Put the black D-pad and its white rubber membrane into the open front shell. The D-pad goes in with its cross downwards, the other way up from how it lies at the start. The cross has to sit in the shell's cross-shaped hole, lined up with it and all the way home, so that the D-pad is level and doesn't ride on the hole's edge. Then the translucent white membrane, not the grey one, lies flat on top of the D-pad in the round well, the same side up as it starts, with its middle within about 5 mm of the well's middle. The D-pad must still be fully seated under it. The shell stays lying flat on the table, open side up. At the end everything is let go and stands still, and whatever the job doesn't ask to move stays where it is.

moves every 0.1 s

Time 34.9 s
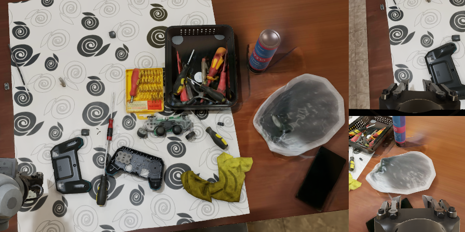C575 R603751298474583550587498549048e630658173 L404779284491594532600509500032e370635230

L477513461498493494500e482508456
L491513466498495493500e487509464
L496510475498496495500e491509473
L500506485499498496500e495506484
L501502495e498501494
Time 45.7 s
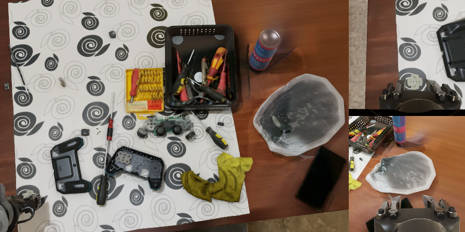C575 R603752298474583550587498549048e630658173 L400793274498596530600500506045e361651213

L499500497499499500494
L499500497499500500488
L501500498499500500488
L502500499500500500488
L502499499500501500488
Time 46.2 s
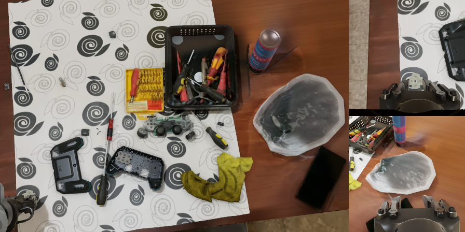C575 R603752298474583550587498549048e630658173 L400793273498596529600500507031e361651213

L502499499500501500488
L501499499500500499494
L501499500500500499494
L500499501500500500494
L500499501500500500504
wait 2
L500484502
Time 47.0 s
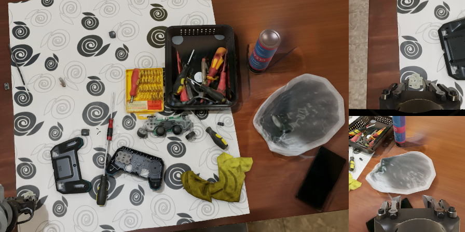C575 R603752298474583550587498549048e630658173 L400792272498596528600500507031e362649212

L500470501
L502456504
L502448503
L501466503
L497489500
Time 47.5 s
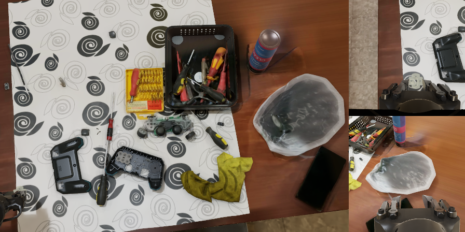C575 R603752298474583550587498549048e630658173 L400774273498596529600500507031e365634207

L501502496
hold
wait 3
L498499503500500501500e501498504
L493495510501501504500e505491514
L488491521502502508500e510484527
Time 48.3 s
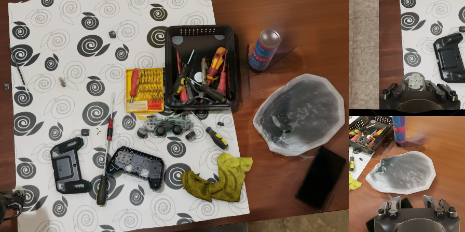C575 R603752298474583550587498549048e630658173 L398773275495596529600503506031e367631213

L491489531502504510500e516481541
L504489541502506510500e523482555
L523493547502509509500e530488566
L547501547502512507500e537498573
L573511540501513503500e543510576
